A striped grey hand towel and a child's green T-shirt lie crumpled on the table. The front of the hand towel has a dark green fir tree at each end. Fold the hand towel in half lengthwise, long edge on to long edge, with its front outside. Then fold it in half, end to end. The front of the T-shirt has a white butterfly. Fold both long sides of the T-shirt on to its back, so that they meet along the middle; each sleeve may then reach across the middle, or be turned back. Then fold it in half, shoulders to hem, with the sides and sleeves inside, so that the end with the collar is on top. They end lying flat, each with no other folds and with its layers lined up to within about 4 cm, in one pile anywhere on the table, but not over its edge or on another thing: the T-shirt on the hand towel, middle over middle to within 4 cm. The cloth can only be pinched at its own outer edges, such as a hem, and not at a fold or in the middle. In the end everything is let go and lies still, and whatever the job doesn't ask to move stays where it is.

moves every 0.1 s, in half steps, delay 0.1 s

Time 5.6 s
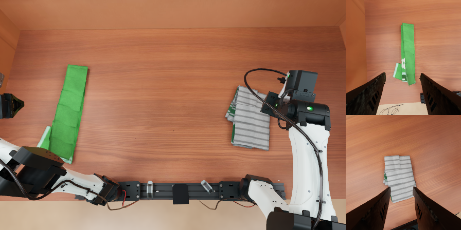C572 R585678316517589542592501462044 L376655311504589545600499492063

R527580540488480502500
R529580541490482500500
R529580538491482502500
R515560519491484502500
R515560519491484502500
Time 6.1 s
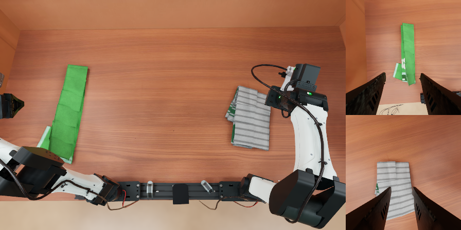C572 R593690326514591540594500467043 L376655311504589545600499492063

R520562530494484502500
R526572535493486501500
R516556523494486502500
R513540523497488500500
R513530525500488500500
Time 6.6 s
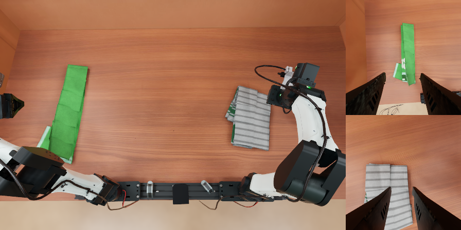C572 R598700332512592538596500470043 L376655311504589545600499492063

R514532527498488501500
R513526525500490500500
R510518525502490499500
R507514521502490499500
R505512519502492499500
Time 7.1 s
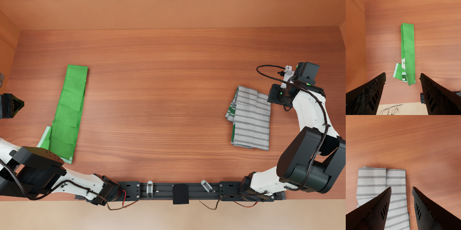C572 R601705335511592537596500473043 L376655311504589545600499492063

R506512516503492500500
R507514518501492502500
R507514518500492500500
R503512516502492499500
R500506513502492499500
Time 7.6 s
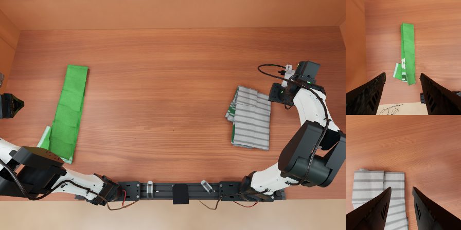C572 R603707337510593537596500474043 L376655311504589545600499492063

R499504508502492499500
R498504507500494500500
R498506507500494500500
R498506507501494502500
R497504505
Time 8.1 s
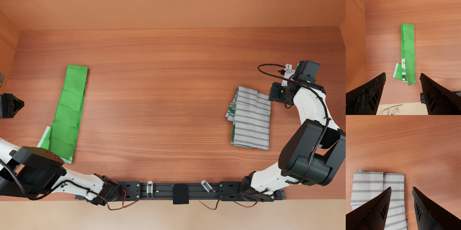C572 R603707338510592537597500475043 L376655311504589545600499492063

R498502504
hold
hold
hold
hold
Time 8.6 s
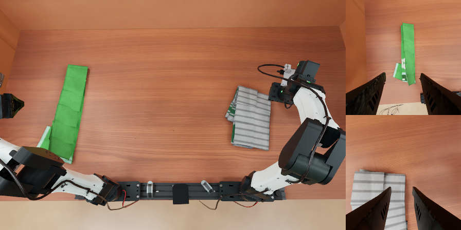C572 R603708338508592538597501477043 L376655311504589545600499492063

R499510498
R500520497499502498500
R498542494497504500500
R494560484496506501500
R490566475491506502500
R489562470490506503500
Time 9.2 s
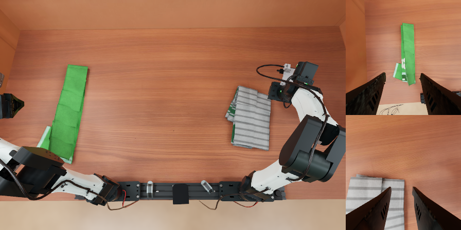C572 R604712341510590541597500477043 L376655311504589545600499492063

R491552476491506502500
R491548476491506502500
R491544476491506502500
R491540476491506502500
R492536478491506502500
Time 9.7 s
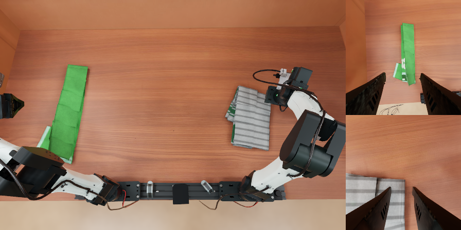C572 R604718341510591541597500476043 L376655311504589545600499492063

R492536478491506502500
R491536476491504502500
R491536476491504502500
R491530476491504502500
R491524476493504501500
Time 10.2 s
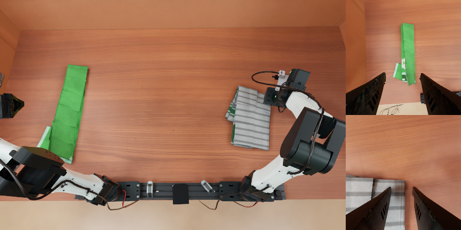C572 R604721341510591541597500476043 L376655311504589545600499492063

R492520478493504501500
R492520478493504501500
R491518479493504501500
R491518479493504501500
R493514482493504501500
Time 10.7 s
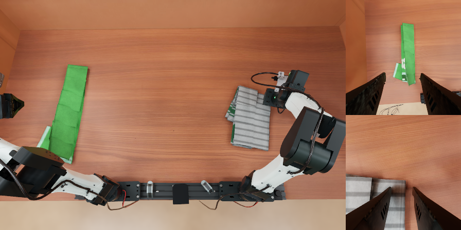C572 R603722339509591540597501476043 L376655311504589545600499492063

R497510487494504499500
R498508488
R498508488
R497506490
R499494493
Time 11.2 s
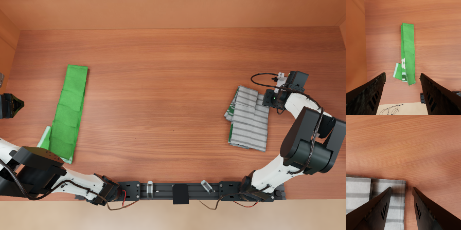C572 R603722339510591539596501474043 L376655311504589545600499492063

R499480496
R500478497
R501478504
R502480512
R502478512
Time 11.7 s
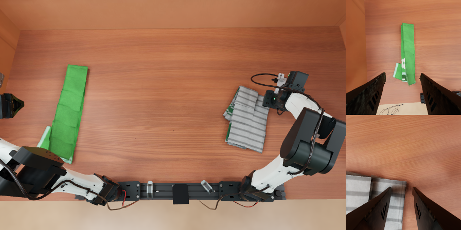C572 R603722337510592537596501473043 L376655311504589545600499492063

R502480512
R501480514506498498500
R500482513506498498500
R502482512506498498500
R502484512
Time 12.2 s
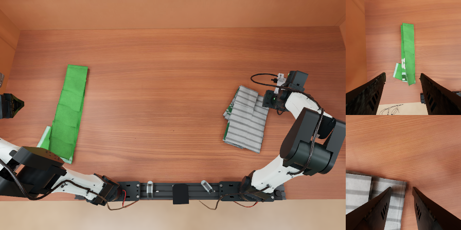C572 R603722337510593535596500473043 L376655311504589545600499492063

R505486512
R503488510
R502492506
R501496504
hold
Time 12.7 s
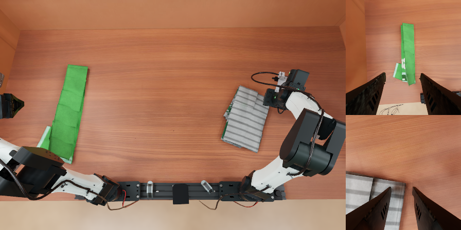C572 R603720338511592537596500473043 L376655311504589545600499492063

hold
hold
hold
hold
hold
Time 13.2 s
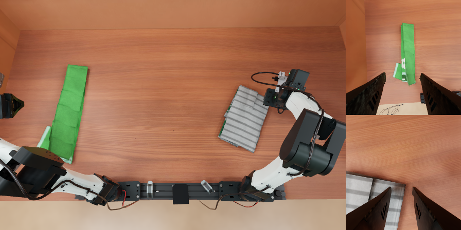C572 R603720338511592537596500473043 L376655311504589545600499492063

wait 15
R499504498
R500504500
R499504498
R499504496
R499504496
R497504497
R499506496
R499504496
R499504496
R499504498
R500504497
R500504497
R499504498
R500504497
R500504497
R499504498
R500504497
R499504498
R497504497
R499504498
R499504498
R499504498
hold
hold
R499502498498500501460
R499502498498500501460
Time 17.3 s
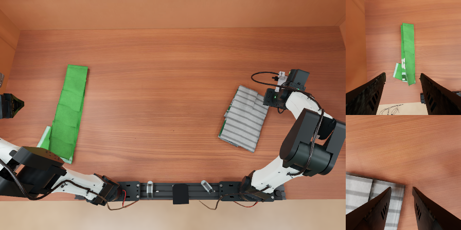C572 R603720338511592538596500473020 L376655311504589545600499492063

R499500498500500500481
R500498500500500500489
R500498500500500500489
R500498500500500500489
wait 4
R500492500
R500486500
R501468502
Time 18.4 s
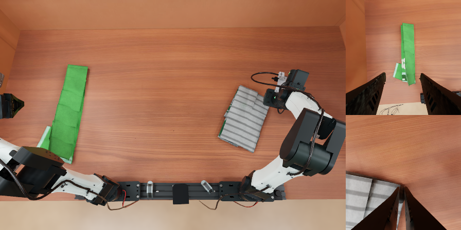C572 R603721337510593536596500473011 L376655311504589545600499492063

R504450507
R507432515509500498490
R510416525513500494490
R510420525513500494490
R511432522513500494490
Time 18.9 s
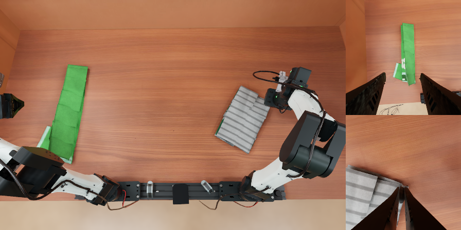C572 R602715336509594533596500473011 L376655311504589545600499492063

R508450519512500495490
R508460516512500495490
R508464516512500495490
R507464515512500495490
R507464515512500495490
R507464515512500495490
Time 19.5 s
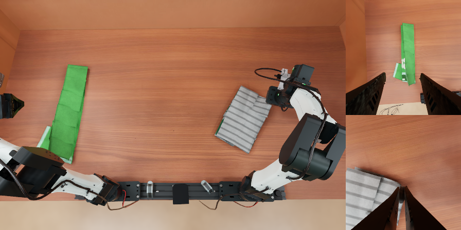C572 R602713336509594534596500473011 L376655311504589545600499492062

R507470515509500495490
R506480511506500498490
R504490507
R503496503
hold
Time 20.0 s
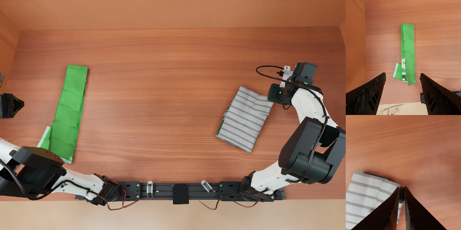C572 R603710338510592537596500473011 L376655311504589545600499492062

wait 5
R496490508503500497490
R494482518505500496490
R485460538510502490490
R476442556513504484490
R467422571518508480490
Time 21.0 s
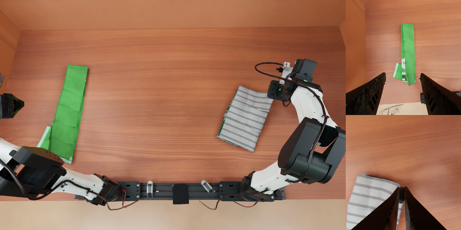C572 R600704344513590542597497476011 L376655311504589545600499492062

R470410577522512479490
R467404574523516478490
R465404570525518480490
R459406567526520481490
R458408566526522484490
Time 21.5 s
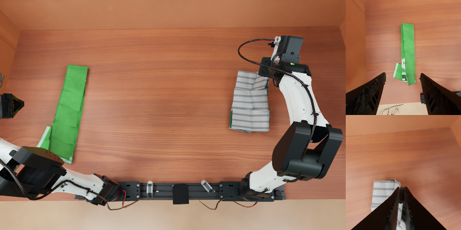C572 R590683362525577559596489474011 L376655311504589545600499492062

R456414562525522487490
R454422564525522490490
R451436561525522492490
R447444559523522494490
R442442555526524497490
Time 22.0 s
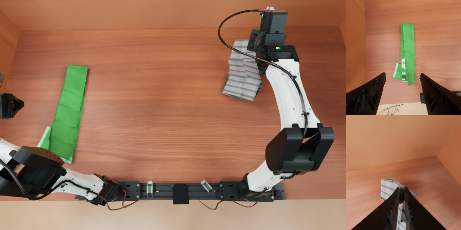C572 R577659376533559574594490467011 L376655311504589545600499492062

R439434555529524497490
R437432549530524501490
R436434548531522503490
R432436543531522506490
R428438541532522507490
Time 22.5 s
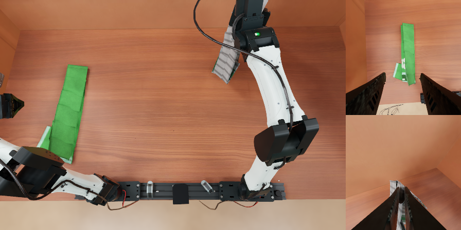C572 R560637387537539584591500460011 L376655311504589545600499492062

R422442538532518510490
R417446534529514513490
R422460531523508512490
R426472530519504510490
R445496524511502507490
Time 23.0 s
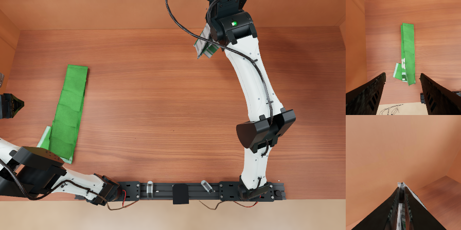C572 R542618392535521591590518461011 L376655311504589545600499492062

R458514521504502505490
R477532519
R488538517496506501490
R493542516493506501490
R493544516492506499490
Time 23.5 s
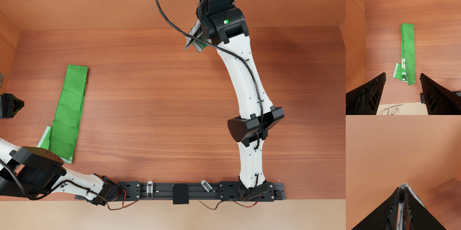C572 R538614393534517593591521463011 L376655311504589545600499492062

R493544516494506499490
R493544516494506499490
R493544514492504499490
R495536509493502498490
R498520507
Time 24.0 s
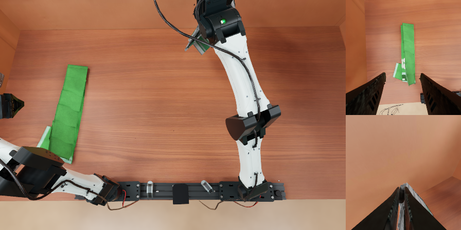C572 R537619395536520591590520461011 L376655311504589545600499492062

R498504501
R500492497
R500492497
R500492497
R502494499
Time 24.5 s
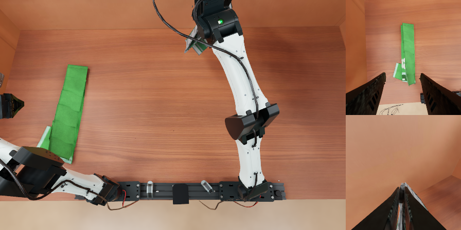C572 R537620395536520591590519460011 L376655311504589545600499492062

R502494499
R502494499
R502496499
R502496499
R502496499
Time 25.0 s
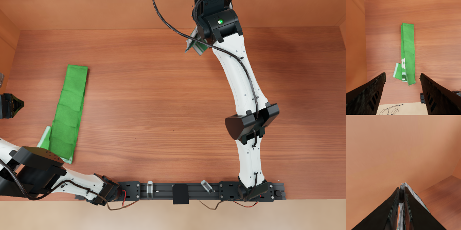C572 R537620396536520591590519460011 L376655311504589545600499492062

R502496499
R500496497
R502496499
hold
R500496497
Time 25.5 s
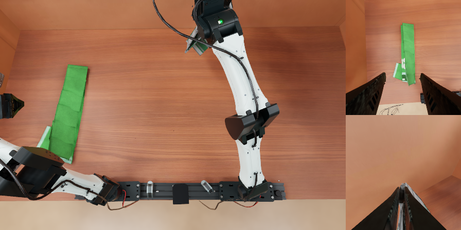C572 R537620396536520591590519460011 L376655311504589545600499492062

R500496497
R502496499
hold
R502496499
hold
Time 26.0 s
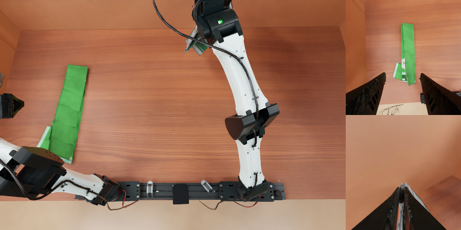C572 R537620396536520591590519460011 L376655311504589545600499492062

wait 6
R510496490501504502490
R519496482500506503490
R541498461500514503490
R561496448501522504490
R556492454503522503490
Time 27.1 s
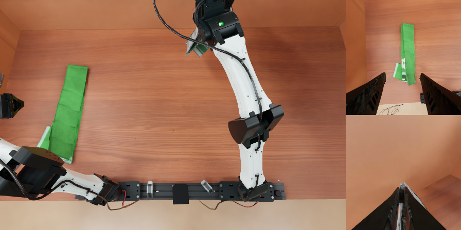C572 R539622391538522590589517458011 L376655311504589545600499492062

R566496454504526505490
R574514452501530504490
R583526447498532504490
R585528446501534504490
R582530446503534503490
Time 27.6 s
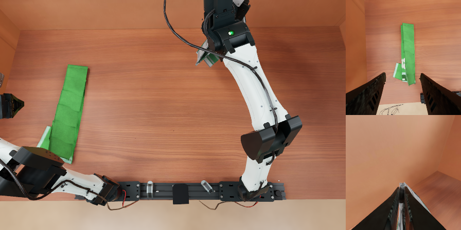C572 R551625382550524583582518446011 L376655311504589545600499492062

R581534444503532503490
R579542445500532503490
R578544447501532504490
R575546446501530504490
R573550448504530505490
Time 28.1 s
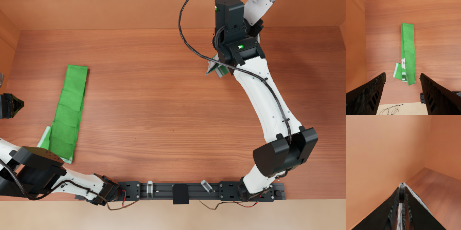C572 R564634371562527574572517433011 L376655311504589545600499492062

R571550447504530505490
R569552449504530505490
R567554450504528505490
R567556450505528506490
R566558448504526507490
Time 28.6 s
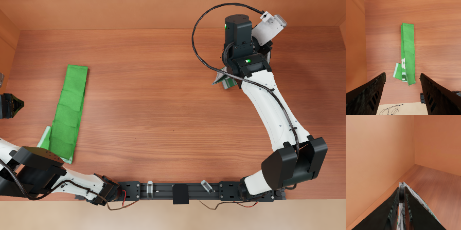C572 R575645361571529564562519424011 L376655311504589545600499492062

R565558450504526507490
R563558451504526507490
R563560451505526509490
R563562451505524509490
R562562452505524509490
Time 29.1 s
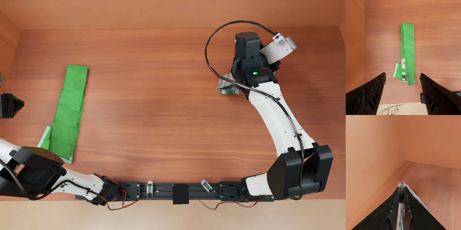C572 R587657352577533555550522416011 L376655311504589545600499492062

R559564452505522509490
R557566453505522512490
R556570454501520514490
R555570457503518516490
R554572458502518519490
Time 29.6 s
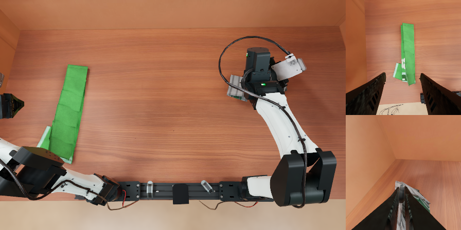C572 R598668342581538545537526411011 L376655311504589545600499492062

R551576458500518518490
R549576459501516520490
R549578459501516520490
R548578458502516522490
R548578458501516523490
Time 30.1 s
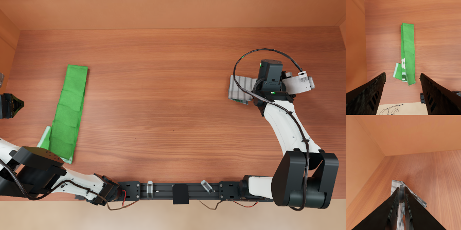C572 R609681334581547536523530407011 L376655311504589545600499492062

R547580456499516524490
R545582458500516526490
R544586459499516527490
R543590457497516528490
R543596457497516531490
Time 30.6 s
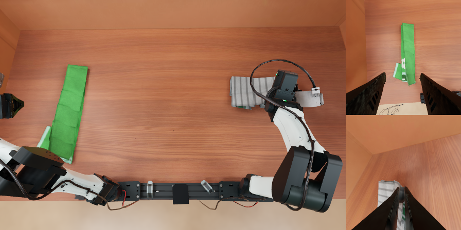C572 R619692326577557528508535407011 L376655311504589545600499492062

R541604456495514532490
R540606454495514535490
R534606454495514535490
R530600457497512534490
R516582466496508527490
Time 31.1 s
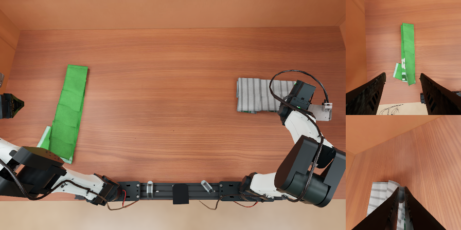C572 R629706318568570522492537407011 L376655311504589545600499492062

R511574470496508524490
R510568471496506524490
R511568470495508522490
R510564471495508519490
R505558475496506517490
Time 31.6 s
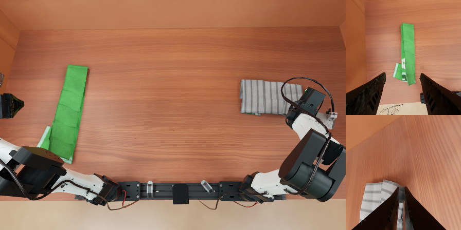C572 R633713314561577521485537408011 L376655311504589545600499492062

R504552476494506515490
R502550475494506515490
R502550475493506514490
R502548475493506514490
R504548476493506514490
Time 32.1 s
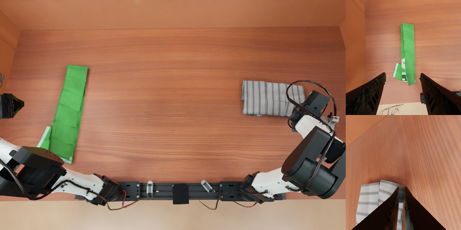C572 R634716313557579521482537409011 L376655311504589545600499492062

R501544479495506512490
R499538483495504509490
R497534484494504508490
R496534483492504506490
R498534481492504506490
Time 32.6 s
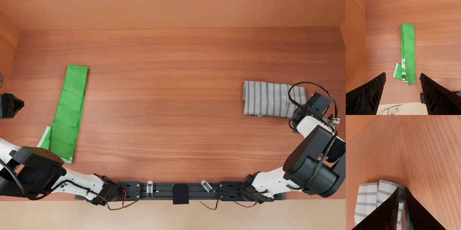C572 R635718312556580521480538410011 L376655311504589545600499492062

R498534481492504506490
R496528483492504506490
R495518488495502504490
R498510494
R499506496
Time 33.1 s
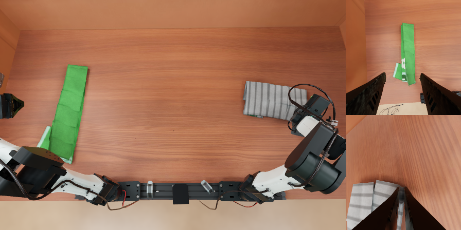C572 R635721310554582518478535409011 L376655311504589545600499492062

R500504497
hold
hold
hold
hold
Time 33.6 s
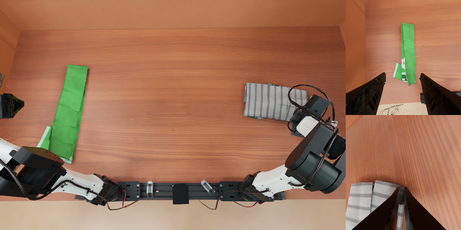C572 R634722310554583518478534409011 L376655311504589545600499492062

hold
hold
hold
hold
hold
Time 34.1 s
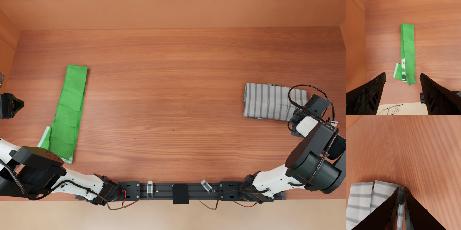C572 R634722310554583518478534409011 L376655311504589545600499492062

hold
R501492502500498497490
R501486502502494493490
R502468506504488486490
R502450509505482478490
R506424513507474468490
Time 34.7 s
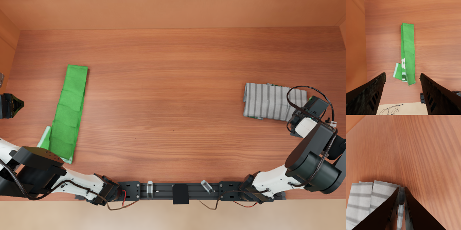C572 R634721310556580521482537409011 L376655311504589545600499492062

R508408519509468461490
R507404521507464458490
R505408522506464457490
R503414523503462456490
R502416527503462456490
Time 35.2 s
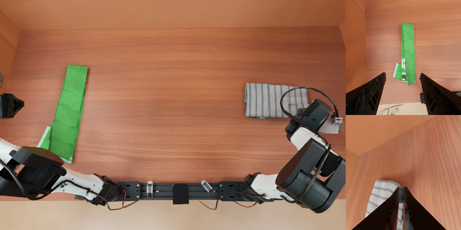C572 R637706313569561539509546412011 L376655311504589545600499492062

R502418527503462456490
R503418529503464456490
R501418530503464456490
R500416531503464456490
R498416533500462456490
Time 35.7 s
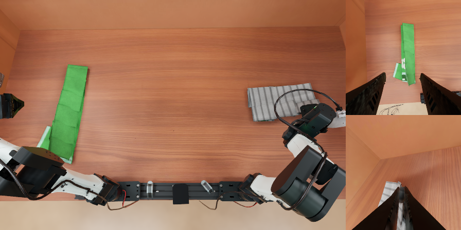C572 R639692318574538556538545419011 L376655311504589545600499492062

R496414537500460456490
R497412541499458454490
R497410547499456454490
R498406551498454453490
R500400557498454453490
